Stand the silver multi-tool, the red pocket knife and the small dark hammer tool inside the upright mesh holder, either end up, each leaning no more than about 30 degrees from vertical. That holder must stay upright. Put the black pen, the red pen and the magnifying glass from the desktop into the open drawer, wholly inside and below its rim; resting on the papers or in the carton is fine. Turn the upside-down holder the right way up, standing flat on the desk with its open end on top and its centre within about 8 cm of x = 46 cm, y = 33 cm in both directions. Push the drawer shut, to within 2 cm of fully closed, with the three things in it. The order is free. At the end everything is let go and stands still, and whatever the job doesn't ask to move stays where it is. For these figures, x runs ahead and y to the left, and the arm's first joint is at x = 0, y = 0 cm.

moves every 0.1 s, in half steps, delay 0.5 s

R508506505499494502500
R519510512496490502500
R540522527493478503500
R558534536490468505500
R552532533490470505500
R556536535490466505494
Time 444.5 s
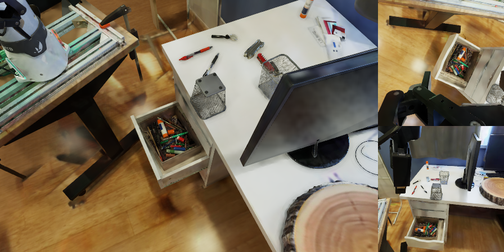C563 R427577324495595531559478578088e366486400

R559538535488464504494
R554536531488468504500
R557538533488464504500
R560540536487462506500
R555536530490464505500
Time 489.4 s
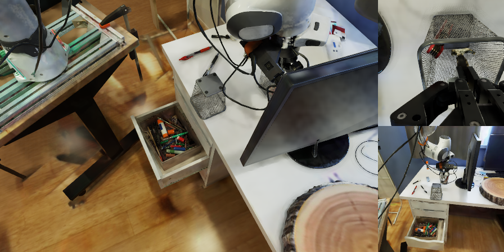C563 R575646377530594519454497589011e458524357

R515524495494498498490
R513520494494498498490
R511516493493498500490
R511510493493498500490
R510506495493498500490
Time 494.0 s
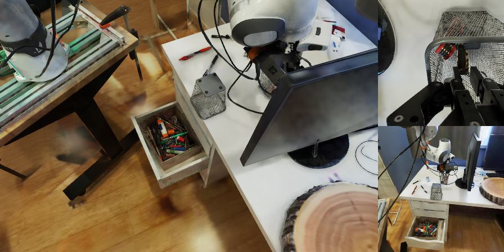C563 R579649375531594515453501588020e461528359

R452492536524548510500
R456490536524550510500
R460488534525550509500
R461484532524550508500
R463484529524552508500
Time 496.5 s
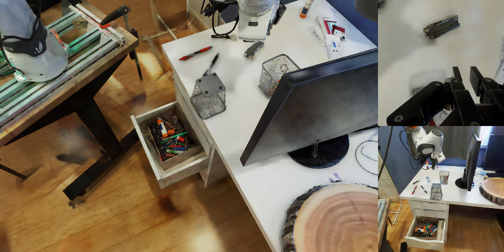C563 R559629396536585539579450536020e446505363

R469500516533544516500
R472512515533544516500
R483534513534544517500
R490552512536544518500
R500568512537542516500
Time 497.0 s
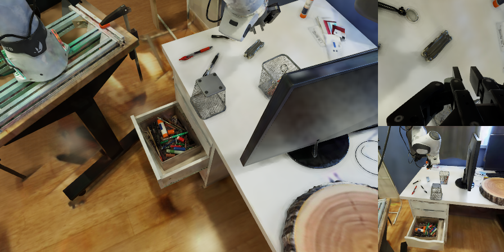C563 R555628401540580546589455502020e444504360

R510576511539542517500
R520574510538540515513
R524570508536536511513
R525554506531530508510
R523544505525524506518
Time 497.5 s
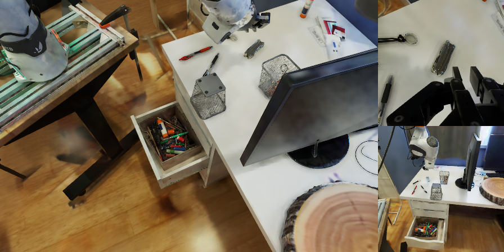C563 R551631404544574551590468470020e444508354

R521534504520522506516
R517526503516518505513
R514520504514516504500
R512516503512514503500
R509512501509512501500
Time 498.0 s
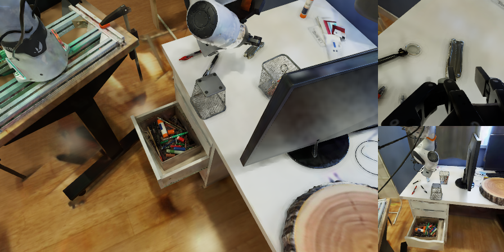C563 R551644406547568556583487446034e450523342

R507512500508510503500
R507512500508510503500
R507512500508510503500e498538480
R504506500506508502500
R503502499503506499500
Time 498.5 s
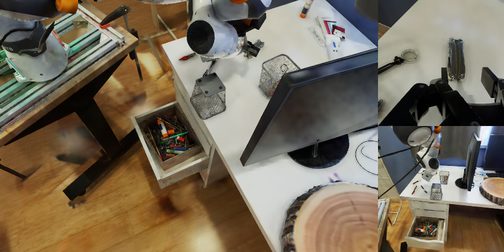C563 R553650407550564559578496438049e452533336

R502498497
R502494497
R502494497
R501494498
R499494497
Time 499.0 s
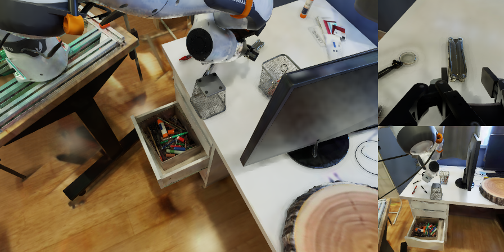C563 R554653407551562560575501434049e452539334

R499496497
R499496497
R499496497
R499496497
R499496497
R499496497
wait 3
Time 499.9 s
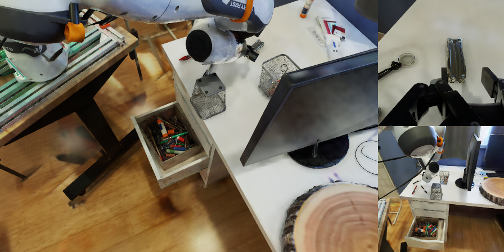C563 R554653407552561560575501434049e452540333

hold
hold
hold
hold
R515508521499496502500
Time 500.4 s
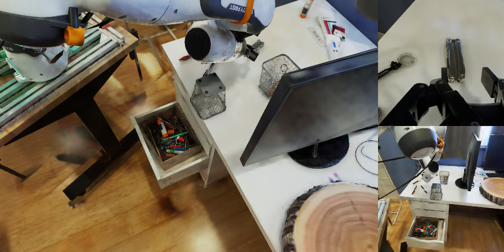C563 R554652407553561559574500433049e452541333

R529516540
R531516541499494502500
R528534539
R521546527
R518550516
R516550508
R516546505
R515538507
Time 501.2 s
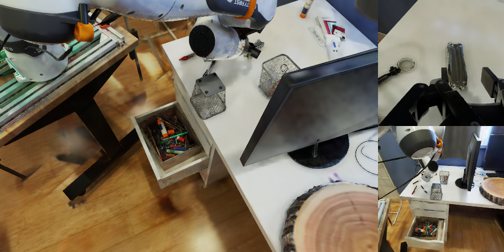C563 R556653411552562559575500434049e454542335

R512526507
R509524508
R509522508
R507524507
R507528507
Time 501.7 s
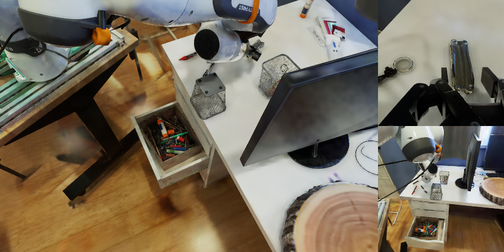C563 R558660414551562559575501434049e458547339

R508526505
R507520504
R505514503
R505510503
R503508502
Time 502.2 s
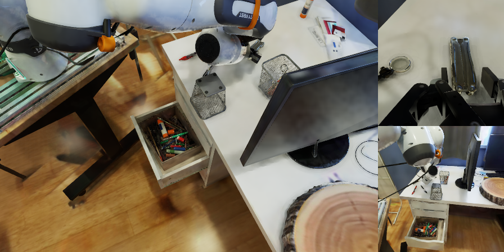C563 R559663415551562559575502434049e459550339

R503508502
R502508504
R502508504
R502508504
R502508504
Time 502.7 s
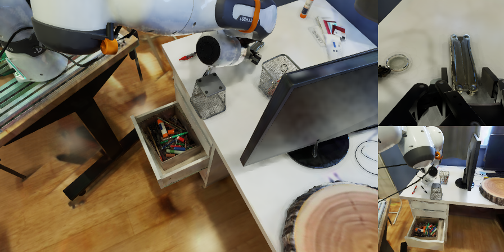C563 R560665415551562559575502434049e459552340

R502508504
R502508504
R502506504
R501504503
hold
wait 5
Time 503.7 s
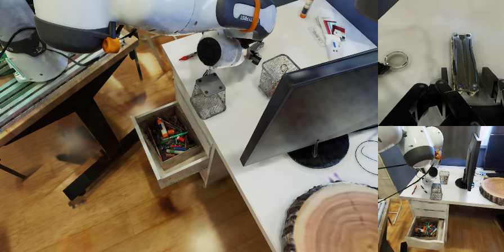C563 R560667415551562560576499435049e460552341

hold
hold
hold
hold
R498496499500500500460
R497498501500500500460
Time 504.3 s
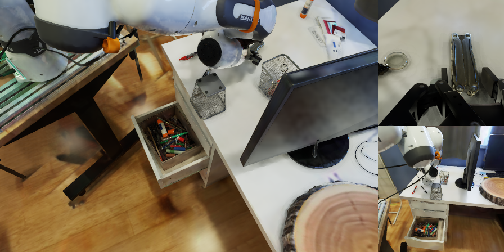C563 R560667415551562560576500435049e460552341

R497498501500500500460
R497498501500500500464
R497498501500500500470
R497498501500500500470
R497498501500500500470
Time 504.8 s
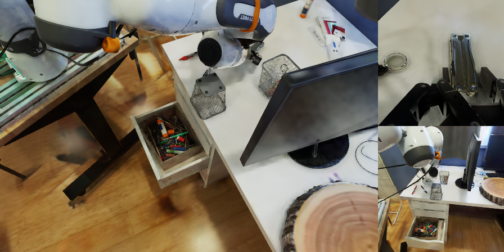C563 R561666415551562560576501435041e460552341

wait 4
R496476500
R496452500
R491406504498498499490
R487364509497496498490
R476340520493492493490
R464332531488488490490
R456348532481482488490e453362522
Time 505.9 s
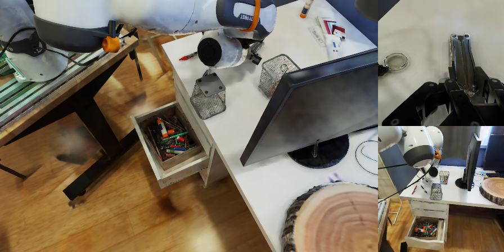C563 R560666415551562560576500435031e459551341

R455368526478478486490e452364536
R464394513474476481490
R472406506473472478490
R483424497471468475490e457404546
R489436491469466474490
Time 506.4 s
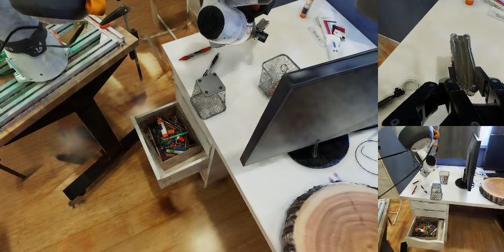C563 R560643420551561560579495438031e456536341

R495448485468464473490
R500454486467460470490
R501456487467458470490
R502456489465456469490
R504456490464456470490
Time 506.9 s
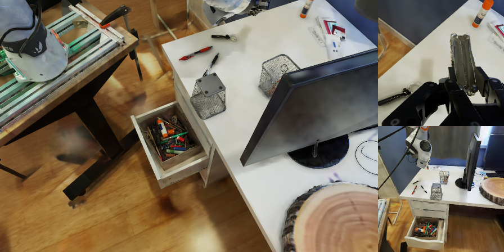C563 R555626423550564558585476454031e449517348

R504456490464456470490
R504454490464456470490
R504454490464454470490
R502456489466454471490
R502456489466454471490
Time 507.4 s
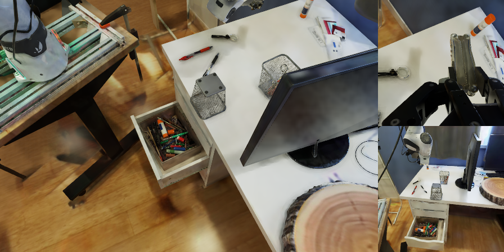C563 R555618420548568556587453484031e443507354

R502458489465454473490
R505460489463452472490
R508468484463452472490
R510474480464452475490
R515484472464452475490
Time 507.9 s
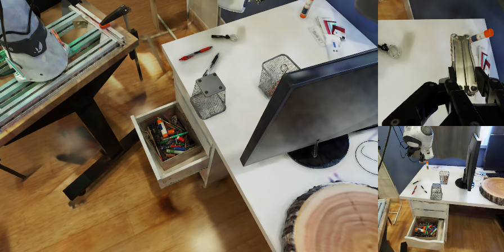C563 R555611418545571554578439516031e439500359

R522492464466452476490
R530498460466450476490
R537504457467450474490
R542508456468450475490
R545510455467450477490
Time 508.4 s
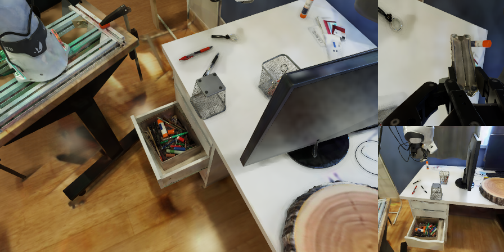C563 R555607415542575550562435545031e436497363

R548514457469450478490
R552518459469448478490
R553522460469448478490
R554524459468448480490
R555526457470448481490
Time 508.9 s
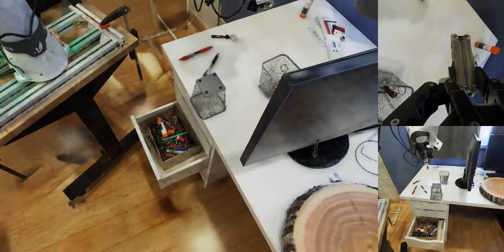C563 R558609405539581544538443573031e436497363

R555526457468448483490
R555526454468448483490
R556526452466448483490
R555528454467448484490
R552526459468452487490
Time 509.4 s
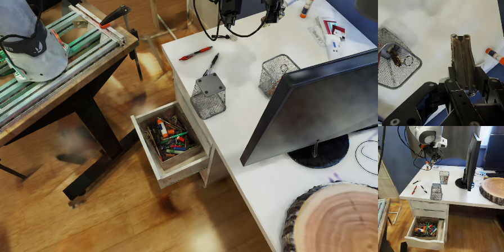C563 R562612395537585536509458590031e439499361

R547524470476460490490
R544522476479464492490
R541520481482468491490
R537520483484472492490
R533520485485474493490
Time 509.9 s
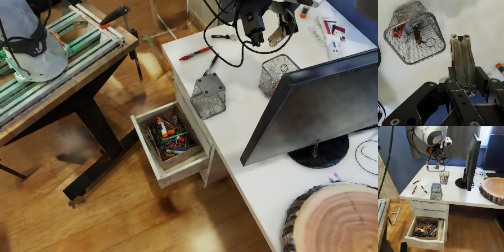C563 R568615384536589528481478596031e442503360

R532520487487476494490
R529516492489480495490
R529516492490482494490
R529516492489480495490
R528516494492482495490
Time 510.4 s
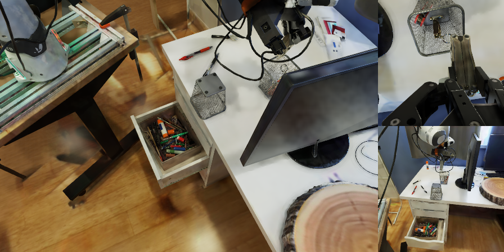C563 R571617379535591522465491593031e445506359

R528516496493484496490
R526516500495488497490
R523514501497488498490
R521514504497490498490
R521512504497490498490
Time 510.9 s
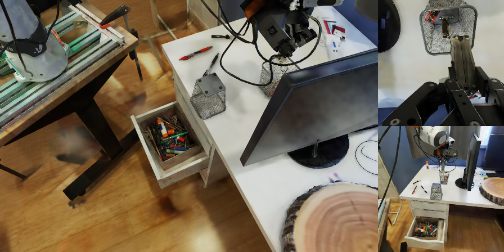C563 R573618376535592519458497591031e446507359

R521512504497490498490
R521512504498490496490
R519512503498490496490
R519512503498490496490
R519512503498490496490
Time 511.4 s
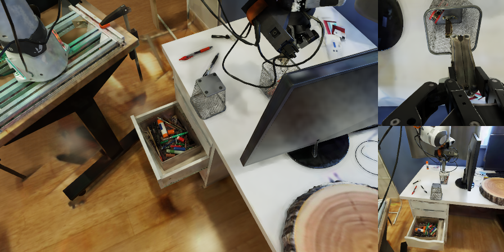C563 R573618376535592519457498590031e447508359

R519512503498490496490
R519512503498490496490
R519512503499492497490
R517508503
R511504505
R508500505
R506498506
R504498505
R504498505
R502498504
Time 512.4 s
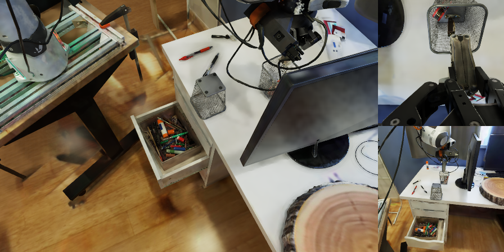C563 R575620375535592519453500588031e448509358

R502498504
R501498506
R501498506
R501498506
R501498506
R501498503
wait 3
R500522500
R501542498
R502570497
R506590494
R509598489
R511572490
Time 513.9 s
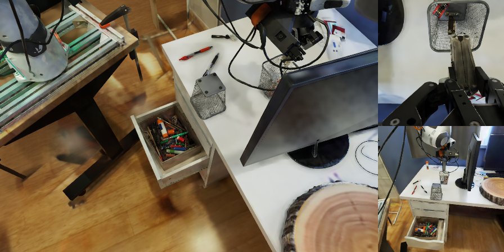C563 R576620376536591519453500588031e449510358

R511562493
R512550496
R510546495
R509542496
R509538494
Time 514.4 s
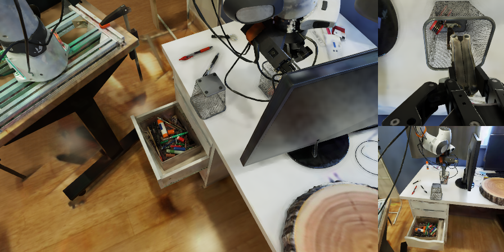C563 R575633376534592521452498588031e453516356

R509532494
R507520493
R507516493
R506516494
R506518494
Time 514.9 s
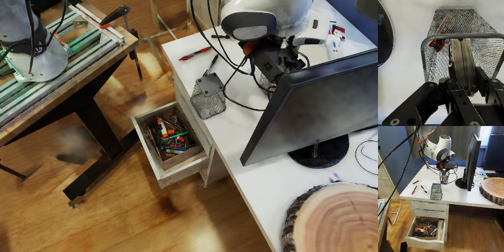C563 R575643376534592521452498588031e456522355

R506520494
R506518494
R504514493
R504508493
R504504493
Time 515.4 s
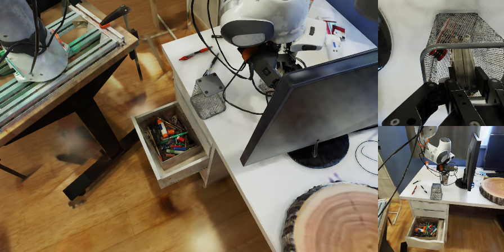C563 R576647376534592521452498588031e458525355

R504502493
R504500493
R503500495
R500500496
hold
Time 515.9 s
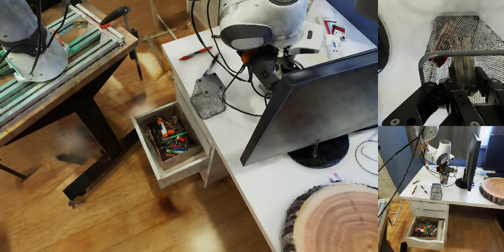C563 R576649376534591521452498588031e459526355

hold
hold
R499500497498502499514
R498500499500502500509
R497500501499502502509
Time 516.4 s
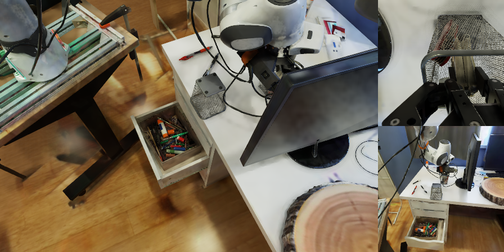C563 R576650376535591520452499588031e459527356

R497500501
R496500500
R494502501
R493502500
R493502500
R491502499
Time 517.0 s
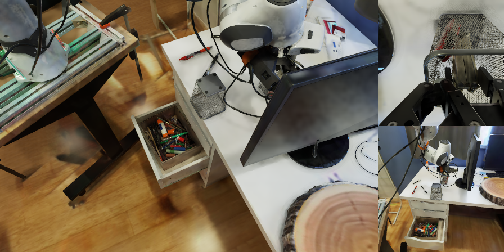C563 R577649375536591520452500588040e459527356

R491504499
R491504499
R489488498
R488472497
R481434497
R471402498
R448398522501510510500
R425410545501516517500
R409448570502522523500
R403482586501524524500
R405504587498526525500
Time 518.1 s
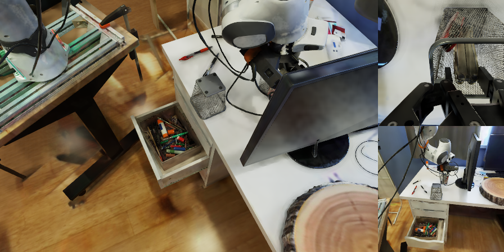C563 R579645375538591519452502588040e458524357

R421510559499522521500
R424512554499524521500
R425510552498526522500
R421512559497528524500
R431508549497522519500
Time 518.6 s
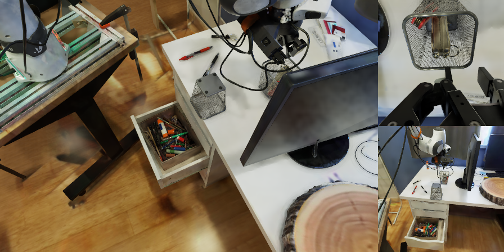C563 R573633384534593516458500591040e453513364

R429506552495522518500
R426508553494524520500
R421512559495526523500
R431508546495522518500
R431508549495522518500
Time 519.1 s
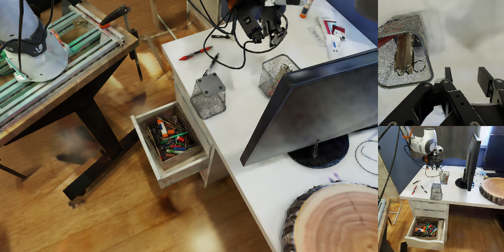C563 R564636398527596511469497595040e452510374

R429510550494524520500
R423512555493526522500
R433508543494522517500
R433508546494522517500
R432510547493524519500
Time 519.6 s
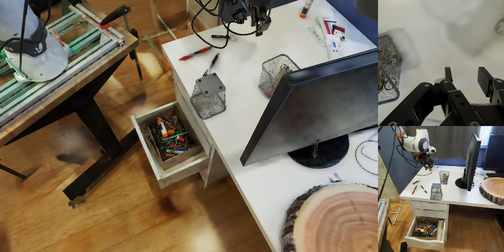C563 R557638411520598508480496598040e452508383

R427512556493526522500
R440508543493522519500
R446514541494520517500
R453518534495520516500
R456524529495518516500
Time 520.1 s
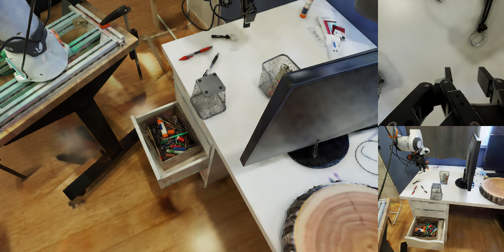C563 R549640423513599505491496600040e451508389

R463524521496516514500
R471530512495512511500
R476534504496510510500
R479536499497510508500
R482534498497508508500
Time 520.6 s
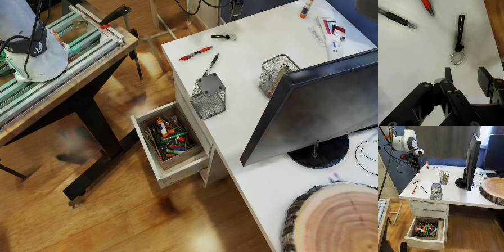C563 R541642434505600502501498600040e450508395

R485532498498508506500
R488526500500508504500
R488526500500508504500
R490526501500506504500
R491524499498506503500
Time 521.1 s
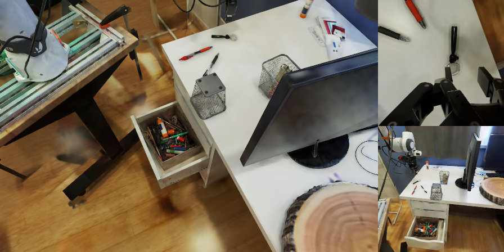C563 R537646437502600501505499600040e451509397

R491520499499506502500
R493516500499506502500
R491514499499506502500
R491512499498506503500
R492510497498506503500
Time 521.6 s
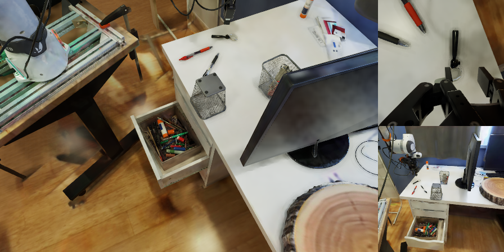C563 R536649437501600500505500600040e452511397

R490510496498506503500
R490510496498506503500
R489510498498506503500
R489510498498506503500
R489510498498506503500
R490510496498506503500
R490510496498506503500
R490510496
R492508497
R494504498
R497500498
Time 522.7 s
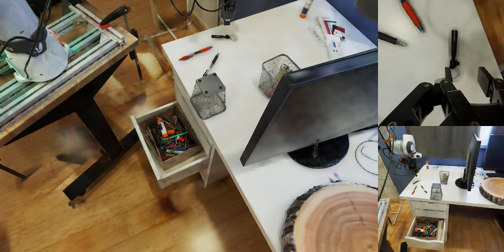C563 R537650437501600500506500600040e453512398

R497498498
R497496498
R497496498
R497496498
R497496498
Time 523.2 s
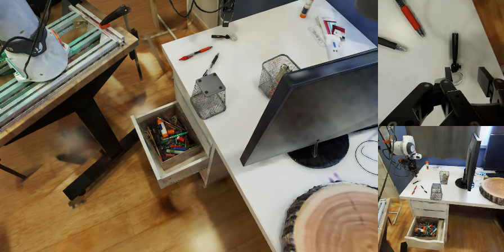C563 R536652437500600500508500600040e453512398

R497496498
R497496498
R498496499
R498496499
R500496500
hold
R498512499
R494528498
R492550497500498500500
R492564497
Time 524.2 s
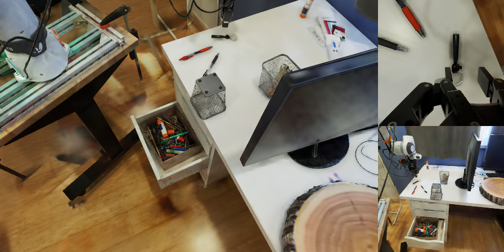C563 R536652437500600499508501600040e453513398

R497566501
R501560503
R504550505505498496500
R507536507
R508528505
R508524505
R510524504
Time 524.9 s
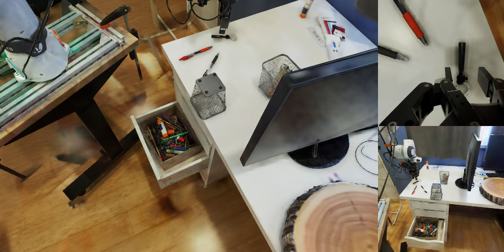C563 R533659435498600498507502600040e455516399

R510526504
R508528505
R508524505
R508518505
R510512506
